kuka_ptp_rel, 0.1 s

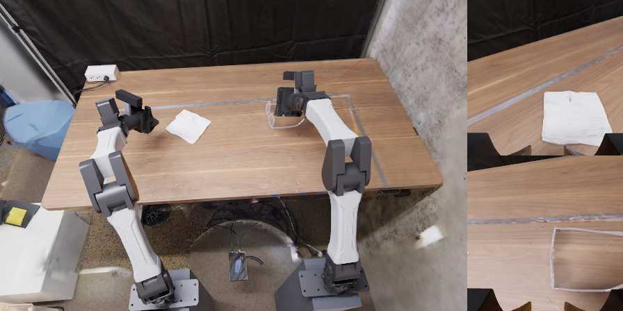R joints 3 129 114 -29 -11 8, 577 -176 121, 69 23 -69, 10 -97 -23, 40. L joints 17 130 103 -7 45 25, 590 317 114, 76 -51 -40, -55 -84 1, 40. Camera -108 37 891, 55 -2 -83, -7 -100 -2

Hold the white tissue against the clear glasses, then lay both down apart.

END
